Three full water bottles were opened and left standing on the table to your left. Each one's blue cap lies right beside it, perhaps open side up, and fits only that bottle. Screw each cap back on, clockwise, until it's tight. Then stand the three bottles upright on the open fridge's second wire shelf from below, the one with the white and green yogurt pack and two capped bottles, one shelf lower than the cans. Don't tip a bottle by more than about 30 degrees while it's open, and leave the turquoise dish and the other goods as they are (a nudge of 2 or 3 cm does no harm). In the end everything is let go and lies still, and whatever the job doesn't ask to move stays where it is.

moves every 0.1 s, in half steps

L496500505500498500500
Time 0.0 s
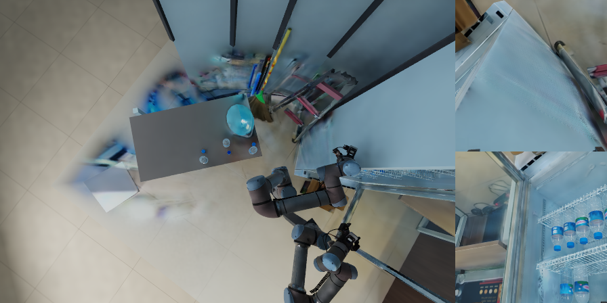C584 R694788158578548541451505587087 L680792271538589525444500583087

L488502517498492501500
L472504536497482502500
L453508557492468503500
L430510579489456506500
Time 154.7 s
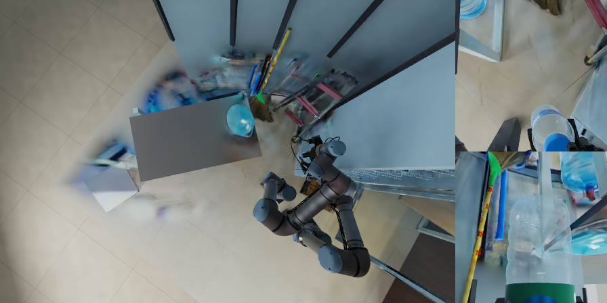C584 R630809274458538582411499455052 L622782274500600500596500527050

R764456388485606497490
R716466400489588499490
R730472366490596497490
R737478333492604499490
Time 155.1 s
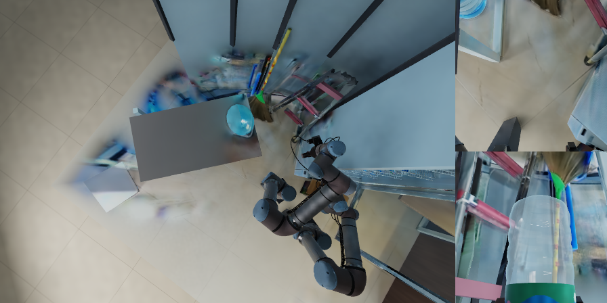C584 R658804262493543590400499493052 L622782274500600500596500527050

R689486358494584499490
R695490328497592500490
R686496309499594498490
R645500344499574498490
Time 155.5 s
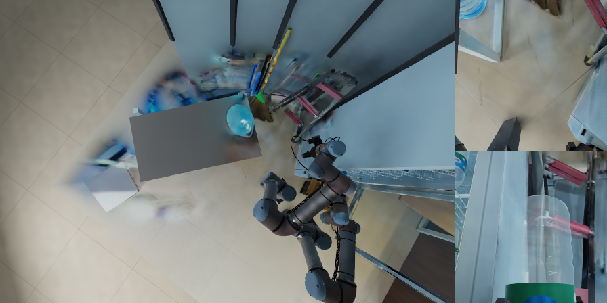C584 R682802242527545585405500531052 L622782274500600500596500527050

R636504335502574499490
R613508348502566499490
R591508372502554499490
R563506409502538499490
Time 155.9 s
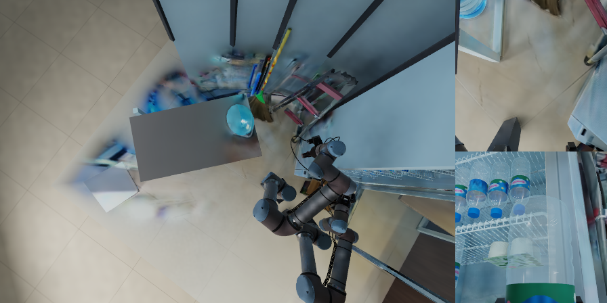C584 R696802225550544575417500556052 L622782274500600500596500527050

R539506442502524499490
R521504469500512500490
R511504484500506500490
R506502491
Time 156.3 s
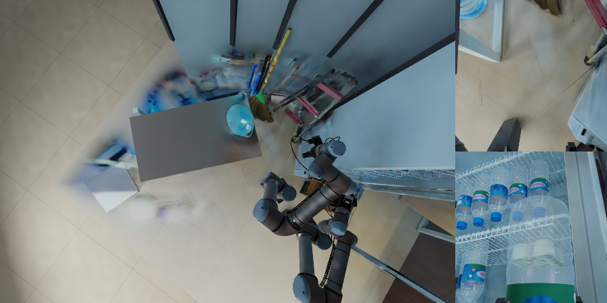C584 R700803219555544571421500561052 L622782274500600500596500527050

R504502495
R502502496
hold
hold
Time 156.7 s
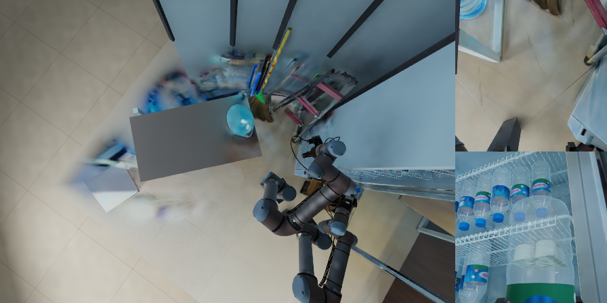C584 R700803219556544571422500562052 L622781274500600500596500527050

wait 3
R503502508
R517510525500496500490
R537522548498490501490
R564534570500484503490
R592544583501480502490
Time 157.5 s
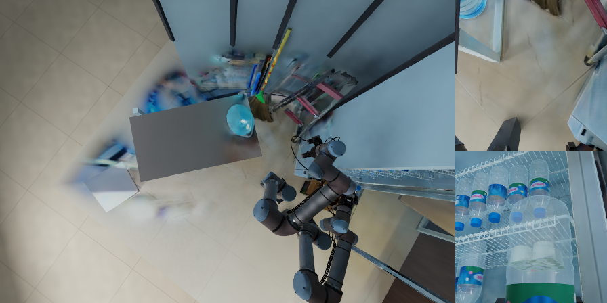C584 R704805224553545572420500559052 L622781274500600500596500527050

R617550590503476500490
R637554584506472498490
R648554568509472496490
R651550548512472493490
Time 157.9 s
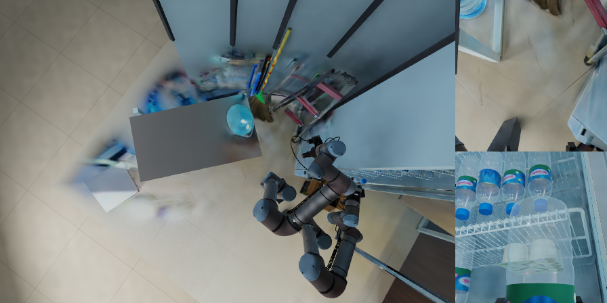C584 R719812234545543578414499550052 L622781274500600500596500527050

R643544529514474492490
R623534512513478490490
R592524502511484491490
R560516499508490494490
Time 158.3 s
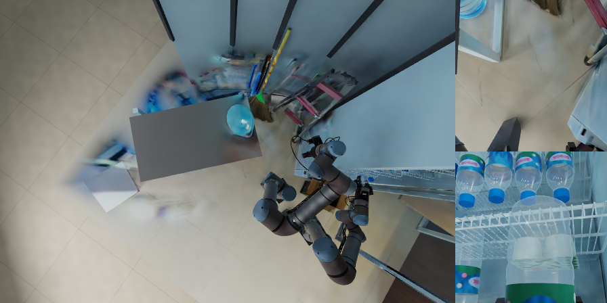C584 R734816237539538584409499542052 L622781274500600500596500527050

R534508499505494496490
R517504499
R507502500
hold
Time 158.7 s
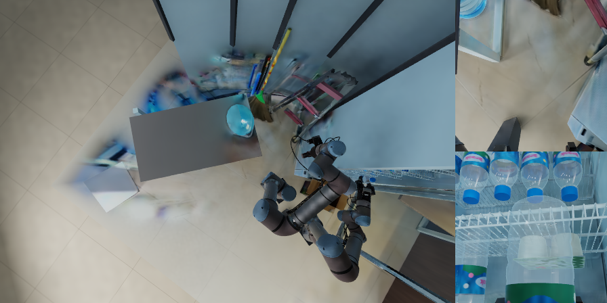C584 R737817236537536585408500540052 L622781274500600500596500527050

hold
hold
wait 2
R510498513
R531492550
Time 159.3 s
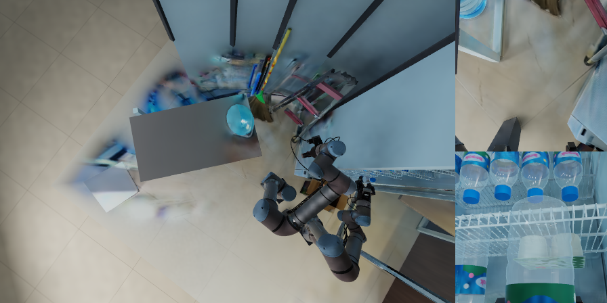C584 R738817237537536586408500540052 L622781274500600500596500527050

R557490600
R573492651
R575500680
R559508666
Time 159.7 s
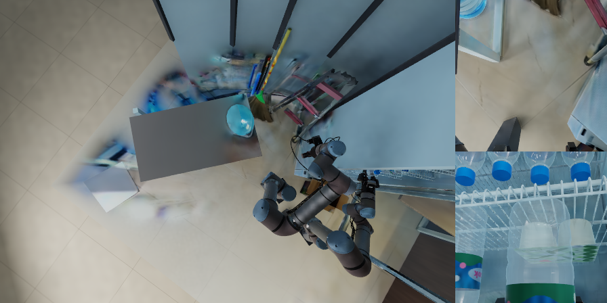C584 R746816251537536586408500540052 L622781274500600500596500527050

R538510625
R521508580
R510504543
R504500522
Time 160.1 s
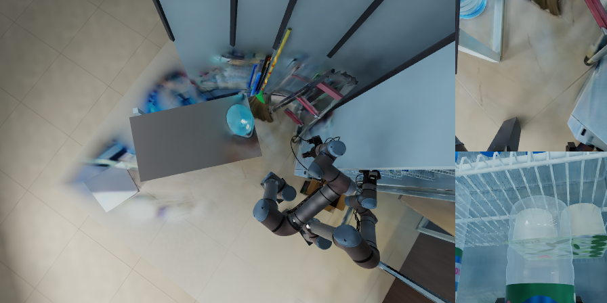C584 R749817263537536586408500540052 L622781274500600500596500527050

R501500512
R499498506
hold
hold
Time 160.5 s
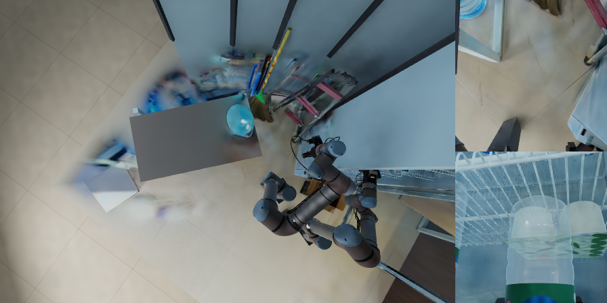C584 R749817264537536586408500540052 L622781274500600500596500527050

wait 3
R502518499
R502552499
R500570497
R502564499
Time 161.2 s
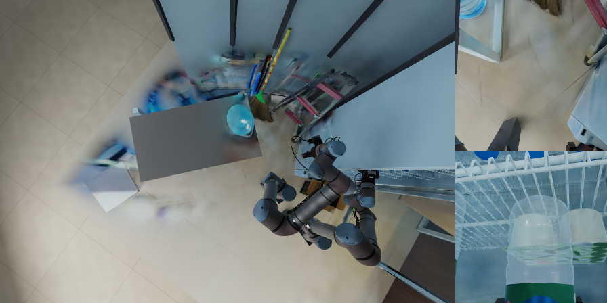C584 R749821264537536586408500540052 L622781274500600500596500527050

R500546497
R502528499
R500516500
R500510500
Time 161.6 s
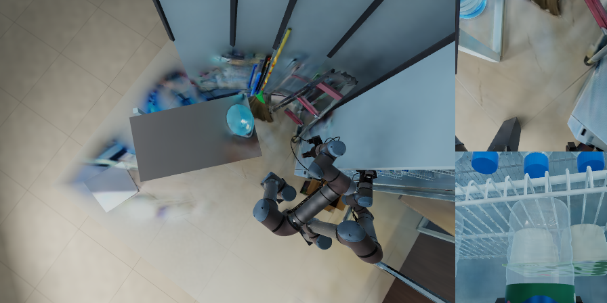C584 R749825264537536586408500540052 L622781274500600500596500527050

R500506500
hold
hold
hold
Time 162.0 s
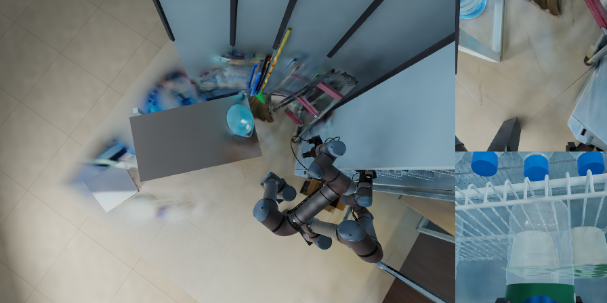C584 R749826264537536586408500540052 L622781274500600500596500527050

hold
hold
R500500500500502500536
R500500500500502500536
R500500500500502500536
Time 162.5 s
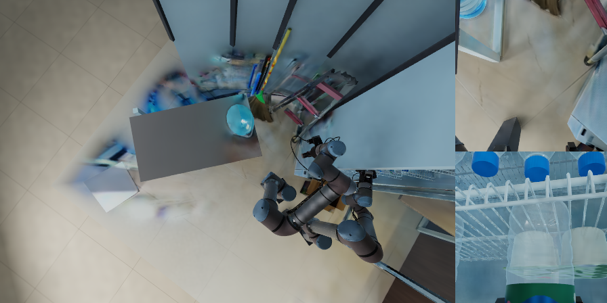C584 R749826264538536585409500540053 L622781274500600500596500527050

R500500500500502500536
R500500500500500500533
R500502500500500500515
hold
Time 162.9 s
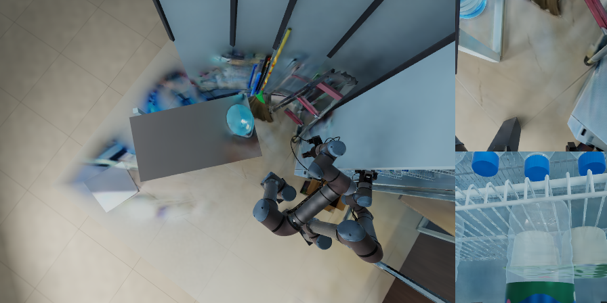C584 R749826264538536585409500541087 L622781274500600500596500527050

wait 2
R495494481
R481476436
R463460382
R437452339
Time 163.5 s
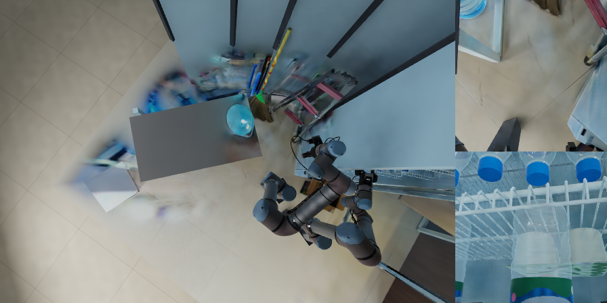C584 R747824258538536585409500541087 L622781274500600500596500527050

R420460327
R424472352
R441486397
R463494438
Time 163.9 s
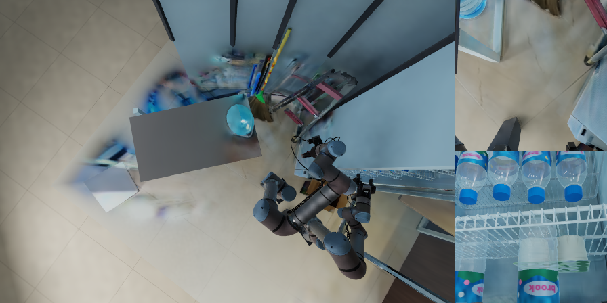C584 R739820240538536585409500541087 L622781274500600500596500527050

R480498467
R491498484
R497498492
R499498496
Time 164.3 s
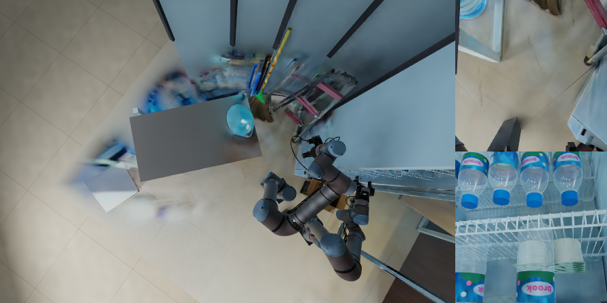C584 R737820237538536585409500541087 L622781274500600500596500527050

hold
hold
hold
hold
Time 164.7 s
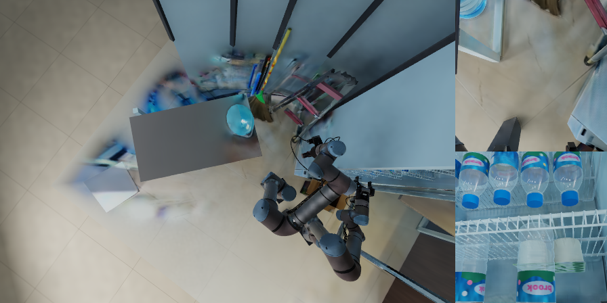C584 R737820237538536585409500541087 L622781274500600500596500527050

hold
hold
hold
hold
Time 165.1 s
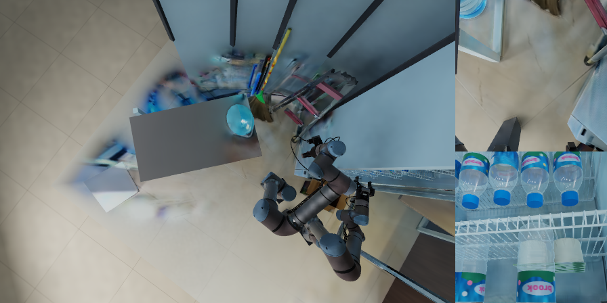C584 R737820237538536585409500541087 L622781274500600500596500527050

hold
hold
hold
hold
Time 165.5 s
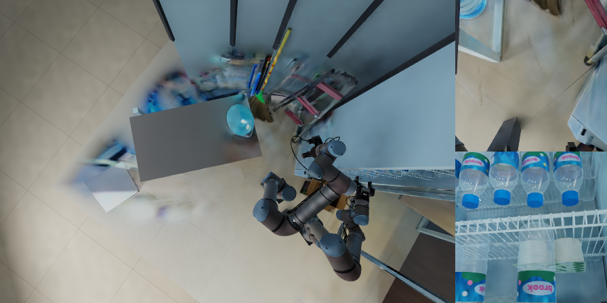C584 R737820237538536585409500541087 L622781274500600500596500527050

hold
hold
hold
hold
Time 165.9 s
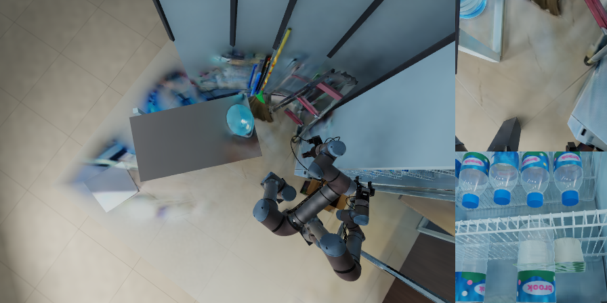C584 R737820237538536585409500541087 L622781274500600500596500527050

done
